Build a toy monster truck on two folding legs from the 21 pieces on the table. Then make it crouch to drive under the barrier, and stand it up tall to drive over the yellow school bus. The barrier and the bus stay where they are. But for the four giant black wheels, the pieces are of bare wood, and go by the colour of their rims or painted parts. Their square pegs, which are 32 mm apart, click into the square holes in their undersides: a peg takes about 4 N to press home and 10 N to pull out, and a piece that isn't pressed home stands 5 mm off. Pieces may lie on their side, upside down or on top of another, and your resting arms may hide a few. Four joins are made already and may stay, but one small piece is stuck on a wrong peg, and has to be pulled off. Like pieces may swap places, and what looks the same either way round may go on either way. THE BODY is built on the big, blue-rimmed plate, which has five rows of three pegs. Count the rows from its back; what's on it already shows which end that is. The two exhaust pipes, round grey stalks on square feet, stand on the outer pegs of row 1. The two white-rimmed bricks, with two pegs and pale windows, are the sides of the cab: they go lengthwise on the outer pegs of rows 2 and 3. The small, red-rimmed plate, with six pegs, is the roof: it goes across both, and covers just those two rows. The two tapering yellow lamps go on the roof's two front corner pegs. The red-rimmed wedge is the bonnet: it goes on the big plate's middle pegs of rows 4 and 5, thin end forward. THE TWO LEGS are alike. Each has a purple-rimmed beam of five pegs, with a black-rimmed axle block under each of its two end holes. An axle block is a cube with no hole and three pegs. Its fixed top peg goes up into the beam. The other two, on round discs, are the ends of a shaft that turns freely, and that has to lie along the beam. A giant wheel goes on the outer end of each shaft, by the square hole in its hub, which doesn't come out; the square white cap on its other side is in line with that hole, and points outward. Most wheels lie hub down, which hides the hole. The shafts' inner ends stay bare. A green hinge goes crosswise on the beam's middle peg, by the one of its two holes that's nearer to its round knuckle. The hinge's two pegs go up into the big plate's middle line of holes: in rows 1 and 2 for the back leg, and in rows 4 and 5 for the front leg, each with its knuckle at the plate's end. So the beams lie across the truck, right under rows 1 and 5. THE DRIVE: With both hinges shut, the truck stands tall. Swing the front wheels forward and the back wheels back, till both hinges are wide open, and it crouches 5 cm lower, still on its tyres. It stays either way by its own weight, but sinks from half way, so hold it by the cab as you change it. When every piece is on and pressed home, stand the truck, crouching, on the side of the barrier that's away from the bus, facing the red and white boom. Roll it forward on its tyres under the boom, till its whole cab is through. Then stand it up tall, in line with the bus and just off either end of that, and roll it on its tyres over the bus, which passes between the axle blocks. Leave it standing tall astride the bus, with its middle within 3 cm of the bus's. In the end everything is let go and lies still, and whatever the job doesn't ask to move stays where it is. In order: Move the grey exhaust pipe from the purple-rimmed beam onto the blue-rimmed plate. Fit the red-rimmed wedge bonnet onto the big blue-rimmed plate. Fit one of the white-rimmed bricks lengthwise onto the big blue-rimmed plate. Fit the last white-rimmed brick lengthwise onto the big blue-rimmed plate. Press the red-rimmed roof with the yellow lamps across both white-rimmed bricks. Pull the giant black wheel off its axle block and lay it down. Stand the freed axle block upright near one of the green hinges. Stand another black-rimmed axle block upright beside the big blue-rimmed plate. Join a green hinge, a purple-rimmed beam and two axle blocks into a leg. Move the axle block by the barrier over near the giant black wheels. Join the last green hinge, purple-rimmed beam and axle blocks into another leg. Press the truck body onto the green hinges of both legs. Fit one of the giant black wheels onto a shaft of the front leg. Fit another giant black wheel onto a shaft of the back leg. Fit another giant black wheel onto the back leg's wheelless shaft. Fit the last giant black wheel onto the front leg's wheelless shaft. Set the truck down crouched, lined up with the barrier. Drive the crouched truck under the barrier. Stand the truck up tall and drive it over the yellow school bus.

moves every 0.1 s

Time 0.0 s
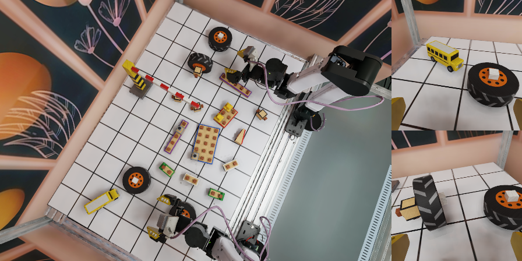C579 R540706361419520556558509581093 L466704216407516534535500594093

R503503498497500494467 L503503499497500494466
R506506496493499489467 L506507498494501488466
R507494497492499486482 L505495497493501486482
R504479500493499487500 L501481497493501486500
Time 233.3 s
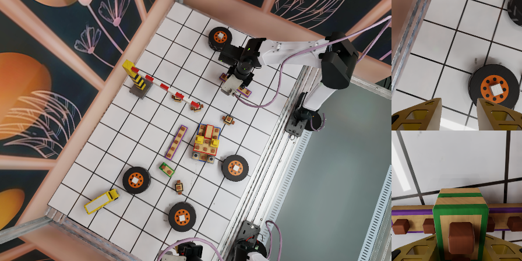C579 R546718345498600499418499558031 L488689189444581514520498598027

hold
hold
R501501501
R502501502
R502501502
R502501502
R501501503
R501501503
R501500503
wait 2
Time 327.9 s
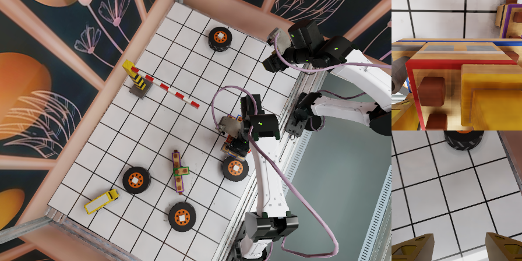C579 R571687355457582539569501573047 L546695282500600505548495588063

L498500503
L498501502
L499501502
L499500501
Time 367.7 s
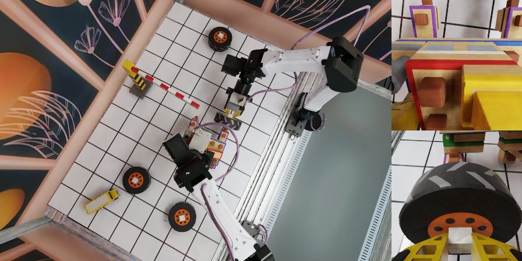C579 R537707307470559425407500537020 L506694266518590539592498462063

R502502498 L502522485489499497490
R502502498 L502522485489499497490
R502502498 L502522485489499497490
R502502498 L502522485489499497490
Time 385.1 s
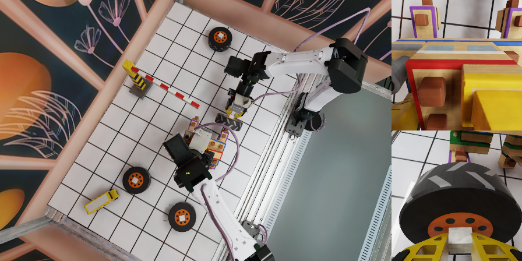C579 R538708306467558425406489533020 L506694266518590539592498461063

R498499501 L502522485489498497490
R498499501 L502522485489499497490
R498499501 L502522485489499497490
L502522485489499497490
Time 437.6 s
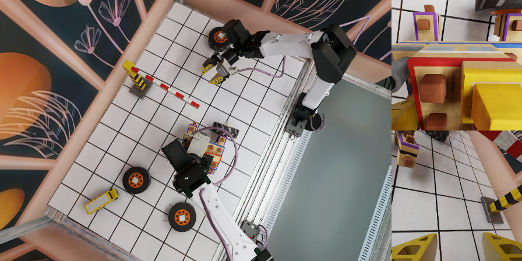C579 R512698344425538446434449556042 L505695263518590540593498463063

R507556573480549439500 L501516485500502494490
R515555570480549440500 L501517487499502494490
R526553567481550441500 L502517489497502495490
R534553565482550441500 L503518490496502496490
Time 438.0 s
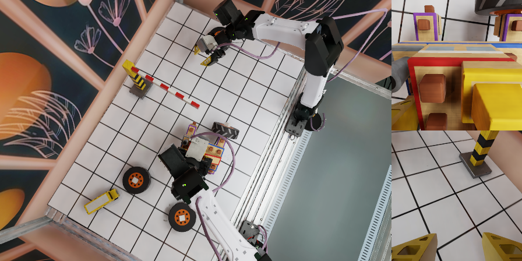C579 R506696363425557466449484584042 L504695261520588544593498463063

R544552561483551442500 L503518491495501496490
R551550559484552443500 L503518491495501496490
R561548554485553444500 L503518491495501496490
R567546552487553445500 L503518491495501496490
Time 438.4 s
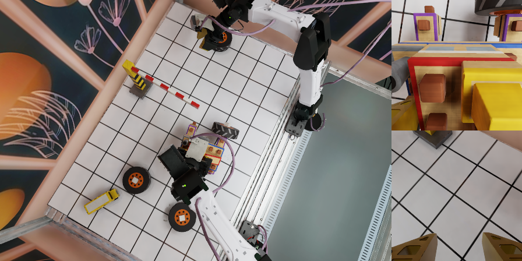C579 R507694379436575485487509599042 L504695261520587544593498463063

R573543549489553447500 L503518491494501496490
R578541546491553448500 L503518491494501496490
R579540541493550451500 L503518491494501496490
R579539538496547454500 L503518491494501496490
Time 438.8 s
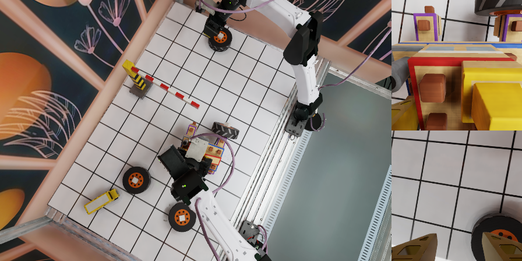C579 R515693392454589501533516593042 L504695261520587544593498463063

R572542535498540460500 L503518491494501496490
R564543534501535465500 L503518492494501496490
R554549524500523470500 L503518491494501496490
R547554515499514473500 L503518491494501496490
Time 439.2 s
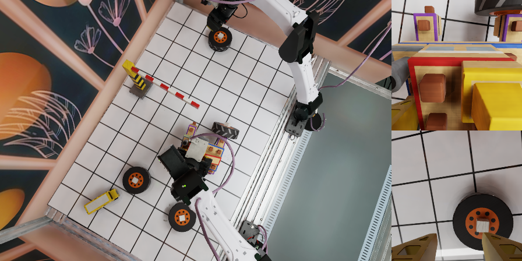C579 R521695399466594509557513581042 L504695261520587544593498463063

R542549509499509475500 L503518491494501496490
R540547507499507476500 L503518491494501496490
R538540510501506477500 L503518491494501496490
R537538510501505478500 L503518491494501496490
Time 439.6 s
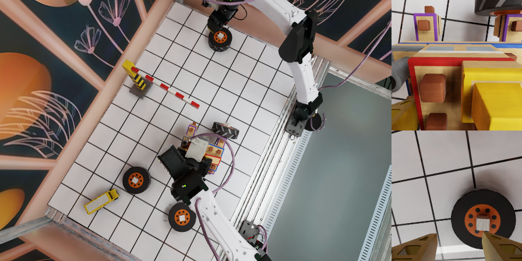C579 R522698398468595508559513580042 L504695261520587544593498463063

R537538510501505478500 L503518491494501496490
R537538510501505478500 L503518491494501496490
R535535510501505479500 L503518491494501496490
R531525509502504482500 L503518491494501496490
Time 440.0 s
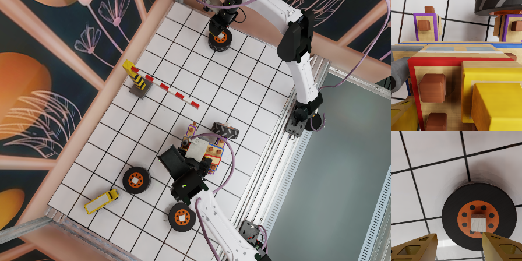C579 R524704399475597506561511578042 L504695261520587544593498463063

R525511508504503486500 L503518491494501496490
R518501506505502490500 L503518491494501496490
R512497505505501493500 L503518491494501496490
R508497504504500495500 L503518491494501496490
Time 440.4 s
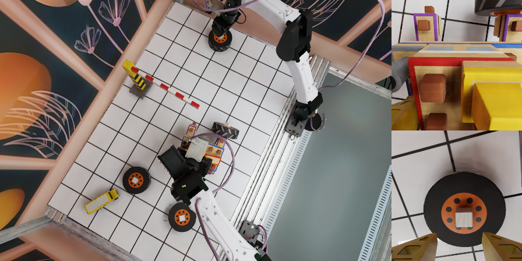C579 R529708400485599508564504577042 L504695261520587544593498463063

R505497503503500497500 L503518491494501496490
R502496501 L503518491494501496490
R500496501 L503518491494501496490
R498496500 L503518491494501496490
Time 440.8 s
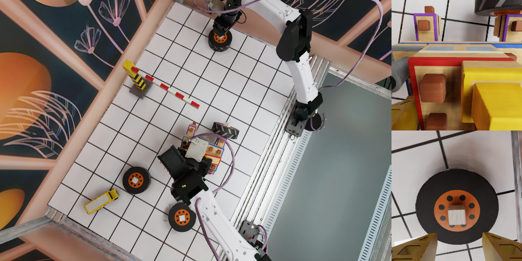C579 R530708401488599510564501577042 L504695261520587544593498463063

R498496500 L504518491494501496490
R498496500 L503518491494501496490
R498496500 L503518491494501496490
R498496500 L503518491494501496490
R498497500 L503518491494501496490
R498497500 L503518491494501496490
R498497500 L503518491494501496490
R499497500 L503518491494501496490
R499497501 L503518491494501496490
R496504502502498502500 L503518491494501496490
R493512503503496503500 L503518491494501496490
R493518501502496502500 L503518491494501496490
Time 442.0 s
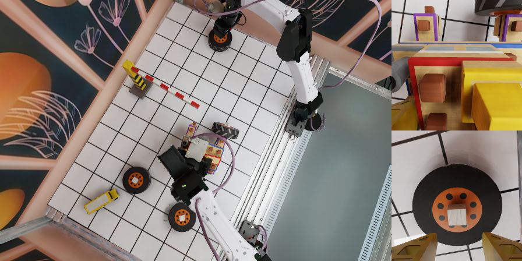C579 R531711400489599508563501577042 L504695261520587545593498463063

R491517502503496503500 L503518491494501496490
R490512504503497504500 L503518491494501496490
R490511504503497504500 L503518491494501496490
R491507503503497503500 L503518491494501496490
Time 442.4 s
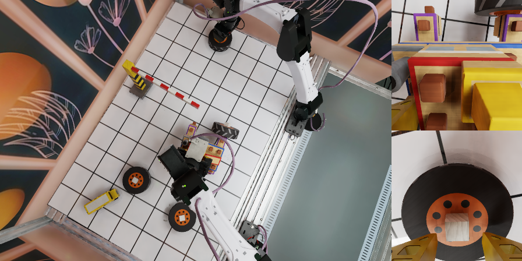C579 R531717400489599508563501578042 L504695261520587545593498463063

R492507501502498503500 L503518491494501496490
R493505500501498502500 L503518491494501496490
R493502500501498502500 L503518491494501496490
R493500501501498502500 L503518491494501496490
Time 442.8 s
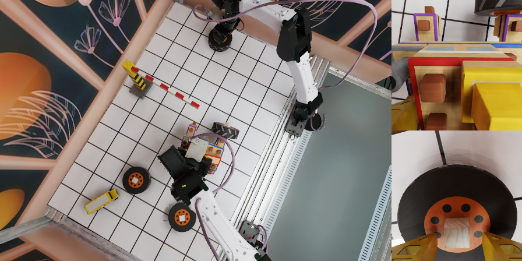C579 R531718400489599508562500578042 L504695261520587545593498463063

R493500501501498502500 L503518491494501496490
R493500501502498502500 L503518491494501496490
R493500501501498502500 L503518491494501496490
R493500501501498502500 L503518491494501496490
R495500500 L503518491494501496490
R495500500 L503518491494501496490
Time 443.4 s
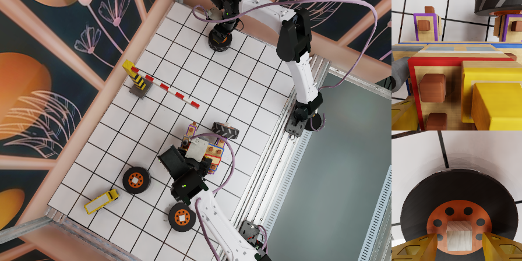C579 R530718400488599509561500579042 L504695261520587545593498463063

R497500500 L503518491494501496490
R498501500 L503518491494501496490
L503518491494501496490
R499501500500500501467 L503518491494501496490
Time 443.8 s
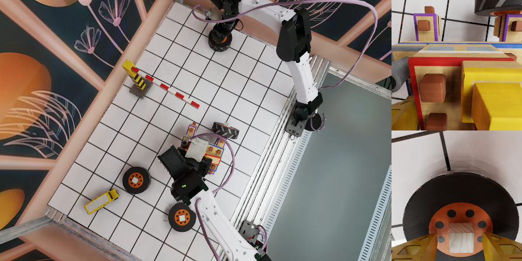C579 R529718400488599509561500579034 L504695261520587545593498463063

R499501500500500501467 L503518491494501496490
R500501500500500500483 L503518491494501496490
R501501499500500500490 L503518491494501496490
R502501499500500500490 L503518491494501496490
R502501499499500500490 L503518491494501496490
R502501499 L503518491494501496490
R502501499 L503518491494501496490
R502501499 L503518491494501496490
R502501499 L503518491494501496490
R502501499 L503518491494501496490
R501501499 L503518491494501496490
R501501498 L503518491494501496490
R501501498 L503518491494501496490
R501501498 L503518491494501496490
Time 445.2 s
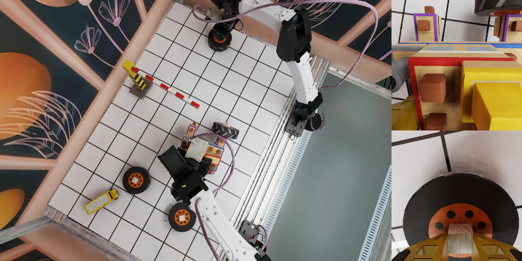C579 R529718401486599509561501580019 L504695261520587545593498463063

R501501498 L503518491494501496490
L503518491494501496490
L503518491494501496490
L503518491494501496490
L503518491494501496490
R497489491496500502490 L503518491494501496490
R493478484493500505490 L503518491494501496490
R474470468489498514490 L503518491494501496490
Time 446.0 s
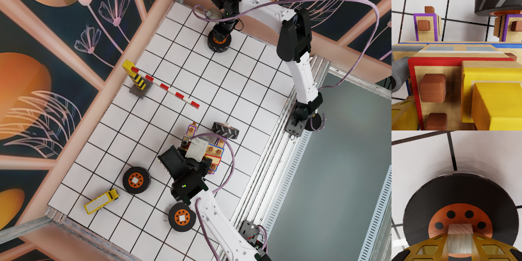C579 R528718398484599505560506580019 L504695261520587545593498463063

R457463455486496523490 L503518491494501496490
R447459441484495528490 L503518491494501496490
R444460431481494529490 L503518491494501496490
R446465429478494528490 L503518491494501496490
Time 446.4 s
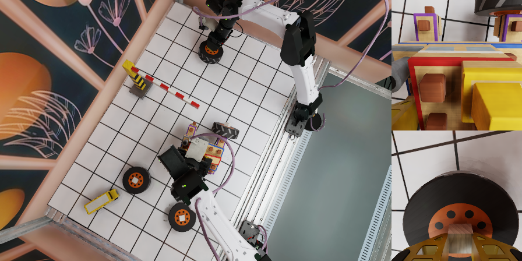C579 R518711380466592483551533579019 L504695261520587545593498463063

R448469431477494528490 L503518491494501496490
R455473430474494526490 L503518491494501496490
R458472428473493525490 L503518491494501496490
R463470426472492524490 L503518491494501496490
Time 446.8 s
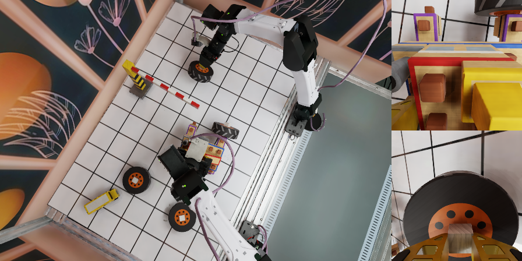C579 R510711360454579460539559571019 L504695261520587545593498463063

R468468424472491522490 L503518491494501496490
R477467423472490519490 L503518491494501496490
R483466424472489517490 L503518491494501496490
R491467430474489515490 L503518491494501496490
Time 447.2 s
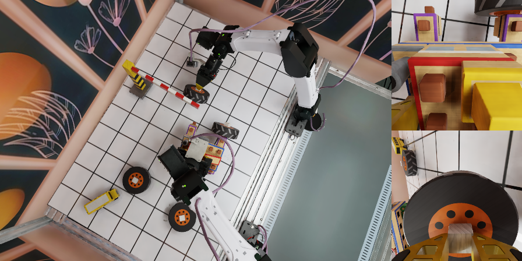C579 R506709333451555432523583550019 L504695261520587545593498463063

R496469437475490513490 L503518491494501496490
R496473450481492511490 L503518491494501496490
R493477460486494509490 L503518491494501496490
R491483472493497507490 L503518491494501496490
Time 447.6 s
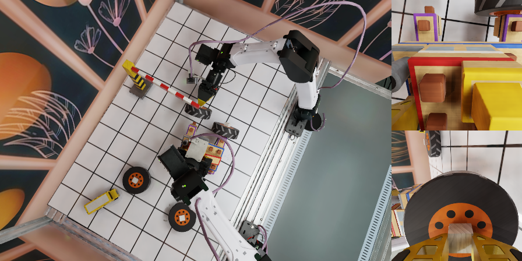C579 R507708317456540419517592536019 L504695261520587545593498463063

R492489478497498505490 L503518491494501496490
R492488488499499505490 L503518491494501496490
R491486495500500505490 L503518491494501496490
R491484499500500506490 L503518491494501496490
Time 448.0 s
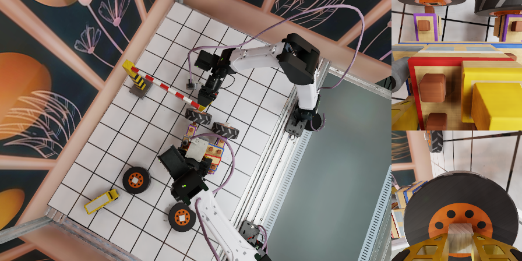C579 R507709313457538418518592534020 L504695261520587545593498463063

R492485499500500505490 L503518491494501496490
R493485499500500505490 L503518491494501496490
R493485499500500505490 L503518491494501496490
R494486499500500505490 L503518491494501496490
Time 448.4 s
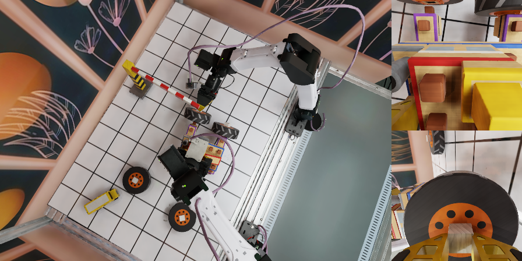C579 R506708313456538419516592534020 L504695261520587545593498463063

R495489499500499504490 L503518491494501496490
R497494499 L503518491494501496490
R498497500 L503518491494501496490
R498498500 L503518491494501496490
